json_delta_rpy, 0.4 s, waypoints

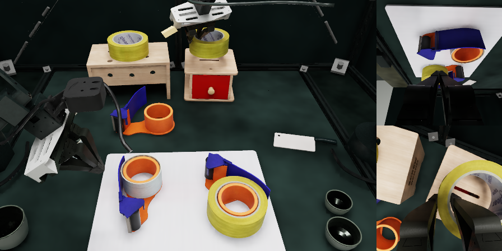R 280 -34 174, 46 17 -87, 39 -92 3, 17. L -152 150 141, 4 -59 -81, 100 4 2, 0. Camera -502 23 510, 77 -5 -63, -5 -100 2

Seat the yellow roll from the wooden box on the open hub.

{"right": {"position": {"x": -124.1, "y": 91.4, "z": 10.4}, "rotation": {"roll": -8.0, "pitch": -3.9, "yaw": 26.2}, "grip": 0.00}, "left": {"position": {"x": 0.1, "y": 0.2, "z": 0.1}}}
